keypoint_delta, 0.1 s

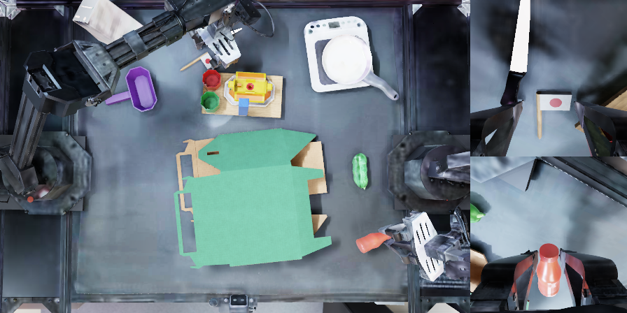R 349 798 -149, -41 91 9, 39 26 -88, 23. L -75 832 289, -19 97 -14, 57 0 -82, 54. Camera 852, -1 100 4, 100 1 0

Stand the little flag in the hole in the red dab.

R500500500506504486494496514 L501496501504501498499501505
